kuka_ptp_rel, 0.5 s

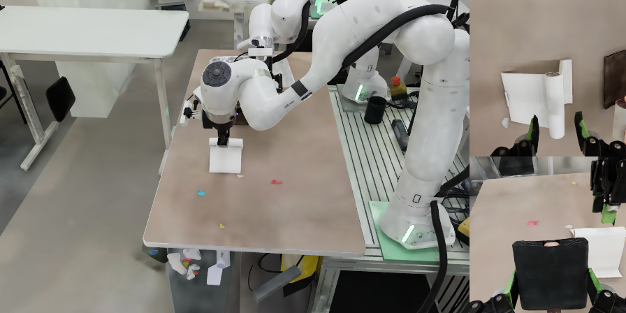R joints 51 16 -9 -110 73 140 -99, 467 153 160, -1 79 -62, 100 2 0, 82. L joints -30 9 29 -116 -37 118 21, 572 283 120, 0 -47 -88, 1 -88 47, 49. Camera 484 1274 869, 4 -77 -64, -100 -6 0

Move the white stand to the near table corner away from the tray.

R: PTP_REL {A1 -0.06, A2 -0.01, A3 0.06, A4 -0.01, A5 0.01, A6 0.03, A7 -0.02}
R: GRIP(42.1)
L: PTP_REL {A1 -0.85, A2 2.72, A3 -1.31, A4 -1.85, A5 -3.10, A6 4.01, A7 1.84}
L: GRIP(48.1)
